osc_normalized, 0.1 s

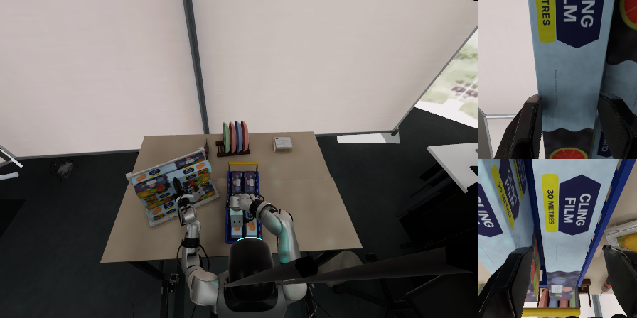R 333 33 142, 36 -2 -93, 2 100 -1, 55. L 413 294 220, 90 42 -2, -2 0 -100, 39. Camera -87 48 1020, 62 -3 -79, -3 -100 2

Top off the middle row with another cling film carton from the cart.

[-0.002, 0.000, -0.032, 0.000, 0.000, 0.000, -0.37, 0.004, 0.001, -0.007, 0.000, 0.000, 0.000, 0.33]
